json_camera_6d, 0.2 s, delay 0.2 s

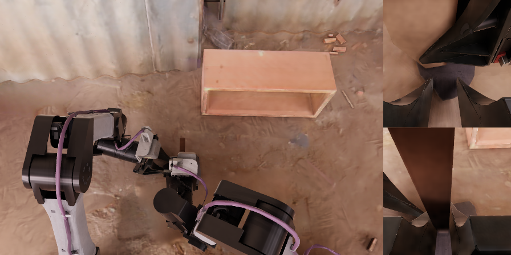R -26 86 873, 1 -82 57, 100 3 3, 13. L -65 105 885, 93 29 21, -19 89 -42, 31. Camera 864, 1 -43 -90
{"right": {"position": [-0.026, 0.086, 0.873], "rotation": [0.039, -0.565, -0.824, 0.999, 0.033, 0.025], "gripper": 0.013}, "left": {"position": [-0.065, 0.105, 0.885], "rotation": [0.305, -0.352, -0.885, -0.186, 0.890, -0.417], "gripper": 0.031}}

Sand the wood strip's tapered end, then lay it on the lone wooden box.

{"right": {"position": [-0.025, 0.072, 0.885], "rotation": [0.008, -0.578, -0.816, 1.000, 0.002, 0.009], "gripper": 0.000}, "left": {"position": [-0.075, 0.129, 0.900], "rotation": [0.400, -0.359, -0.843, -0.223, 0.854, -0.469], "gripper": 0.031}}
